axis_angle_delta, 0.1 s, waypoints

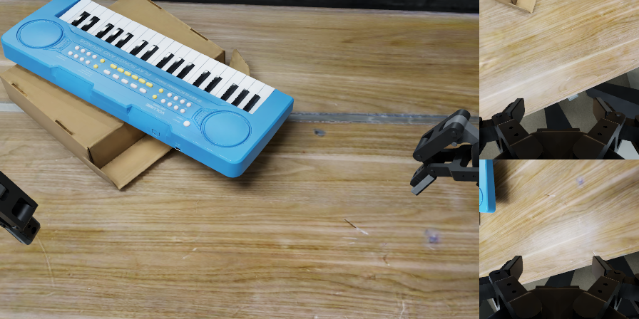R 427 -213 269, 11 27 -96, -44 -85 -29, 85. L 390 220 281, 7 -21 -97, -36 -92 18, 85. Camera 86 -22 794, 60 3 -80, 5 -100 0

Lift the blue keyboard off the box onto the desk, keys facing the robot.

right position: 11.8 4.6 -5.0; rotation: 0.63 -0.37 0.69 27.6
left position: 7.2 -3.7 -5.0; rotation: -0.52 -0.10 0.85 30.9
